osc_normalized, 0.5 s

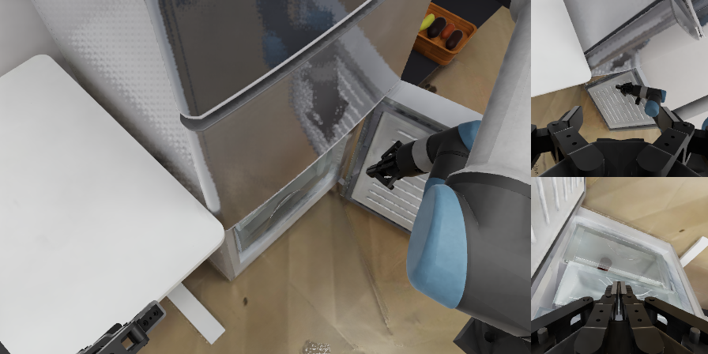R 369 -495 -216, 49 19 -85, -39 92 -2, 2. L 356 98 219, 18 -84 -51, -36 -54 76, 85. Camera 187 59 757, 33 -33 -89, -71 -71 0

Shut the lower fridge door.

[-0.254, -0.347, 0.502, -0.104, 0.156, 0.522, 0.96, 0.000, 0.000, 0.000, 0.000, 0.000, 0.000, -1.00]
